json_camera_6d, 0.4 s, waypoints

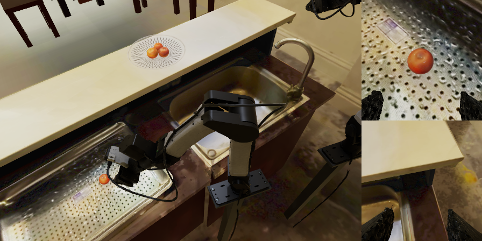R 516 -443 906, -24 -20 95, 94 -30 18, 51. L -220 182 823, -73 39 56, 8 -76 64, 70. Camera 814, -6 -63 -77
{"right": {"position": [0.516, -0.443, 0.906], "rotation": [-0.247, -0.933, -0.260, 0.938, -0.298, 0.175], "gripper": 0.051}, "left": {"position": [-0.220, 0.182, 0.823], "rotation": [-0.673, -0.516, -0.530, 0.083, -0.765, 0.639], "gripper": 0.070}}

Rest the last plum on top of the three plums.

{"right": {"position": [0.515, -0.443, 0.907], "rotation": [-0.251, -0.934, -0.256, 0.938, -0.300, 0.175], "gripper": 0.051}, "left": {"position": [-0.239, 0.183, 0.826], "rotation": [-0.619, -0.548, -0.564, 0.110, -0.771, 0.628], "gripper": 0.071}}
